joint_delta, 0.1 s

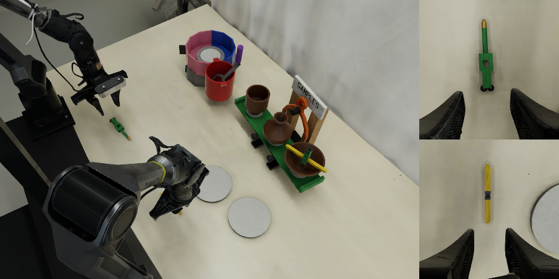R joints 30 86 -34 11 39 -83, 181 -170 74, -2 14 -99, 97 24 2, 31. L joints -17 75 -21 -22 37 81, 148 203 73, 3 -22 -98, -99 -16 0, 46. Camera 48 -518 870, 30 48 -82, 85 -52 1

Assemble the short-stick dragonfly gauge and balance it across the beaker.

R501519500503497494501 L500501500500500500499
